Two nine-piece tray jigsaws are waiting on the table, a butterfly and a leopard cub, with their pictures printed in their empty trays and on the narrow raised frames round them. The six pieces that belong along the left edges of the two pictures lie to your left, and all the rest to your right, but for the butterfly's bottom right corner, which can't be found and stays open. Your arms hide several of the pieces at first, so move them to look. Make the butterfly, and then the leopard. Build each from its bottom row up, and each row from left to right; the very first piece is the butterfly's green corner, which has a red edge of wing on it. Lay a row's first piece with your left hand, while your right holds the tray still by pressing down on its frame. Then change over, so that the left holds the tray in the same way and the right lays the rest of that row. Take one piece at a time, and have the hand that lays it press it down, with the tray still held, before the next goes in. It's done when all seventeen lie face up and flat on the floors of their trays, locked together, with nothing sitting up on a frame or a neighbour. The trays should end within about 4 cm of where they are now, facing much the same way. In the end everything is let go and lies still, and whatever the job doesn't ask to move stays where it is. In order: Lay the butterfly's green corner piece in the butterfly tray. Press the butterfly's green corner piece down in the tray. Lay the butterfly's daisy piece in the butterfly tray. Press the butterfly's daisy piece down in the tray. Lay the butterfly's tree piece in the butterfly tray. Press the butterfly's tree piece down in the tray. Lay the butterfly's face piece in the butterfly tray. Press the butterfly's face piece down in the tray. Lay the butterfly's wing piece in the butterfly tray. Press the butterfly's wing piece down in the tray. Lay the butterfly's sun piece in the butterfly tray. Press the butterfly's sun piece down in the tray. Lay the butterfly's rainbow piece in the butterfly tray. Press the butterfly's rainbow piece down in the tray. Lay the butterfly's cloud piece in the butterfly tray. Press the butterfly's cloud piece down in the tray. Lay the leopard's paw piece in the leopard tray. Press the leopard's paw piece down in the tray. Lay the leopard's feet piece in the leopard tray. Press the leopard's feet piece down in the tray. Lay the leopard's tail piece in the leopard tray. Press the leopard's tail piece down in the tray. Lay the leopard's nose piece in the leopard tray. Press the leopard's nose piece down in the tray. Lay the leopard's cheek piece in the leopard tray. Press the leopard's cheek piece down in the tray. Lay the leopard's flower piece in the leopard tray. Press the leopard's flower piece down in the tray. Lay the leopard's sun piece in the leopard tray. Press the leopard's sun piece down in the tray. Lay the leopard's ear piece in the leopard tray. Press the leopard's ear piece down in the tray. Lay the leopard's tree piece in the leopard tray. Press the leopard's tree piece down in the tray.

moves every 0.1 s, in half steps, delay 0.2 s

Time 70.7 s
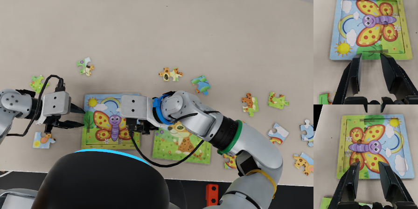C572 R484665290430571498499502600030e549630264 L455666293572569501503498400029e411625250

R509504509 L435482544501488512520
R502498504 L435492542501490510511
L449498528501494510500
R504500501 L458506521499496510500
L464512519499496510500
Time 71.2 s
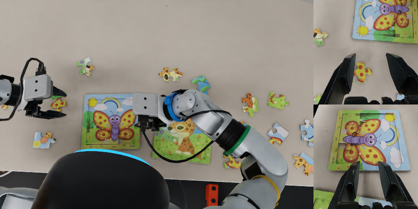C572 R486667292426567498498500600030e552631261 L443661301566575506511499401048e411621253

L468514520501496508500e504490518
L474514515501496506500e502490514
L479510511500496504500
L487506510
L489506509500498504500
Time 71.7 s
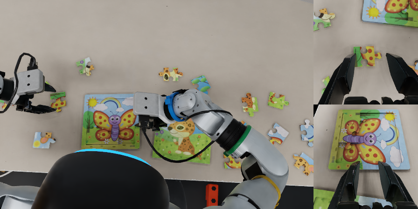C572 R487667293426567498497500600030e552631261 L436664305560580507514498401048e411620256

L491508509
L489510507501498506500
L489510507
L493506507502498504500
L497502506e501490506
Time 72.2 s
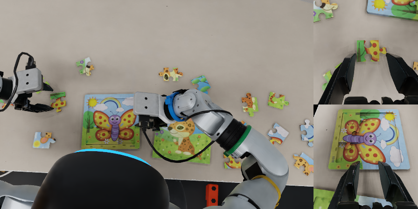C572 R487667293426567498497500600030e552631261 L434666306558581508517498401048e412621257

L500498504e499488504
L504494503
L505494505
L503492506
L502494504
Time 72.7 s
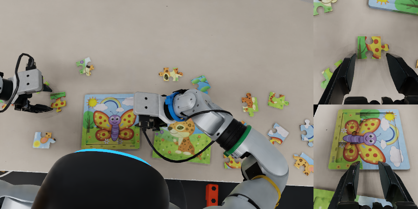C572 R487667293426567498497500600030e552631261 L433668306556582509518498402048e412620258

L500496502
hold
hold
hold
hold
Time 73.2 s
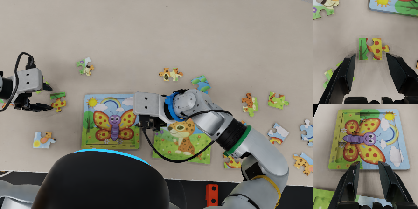C572 R487667293426567498498500600030e552631261 L433667307557582509517499402048e412620258

L500504500
L500508500
R500508502 L500508500
R500514502 L500508498
R500516500 L500516498
R500516496 L500524498
R501518494496498499500 L497530494496500502500
R505518493496500497500 L495528493494500503500
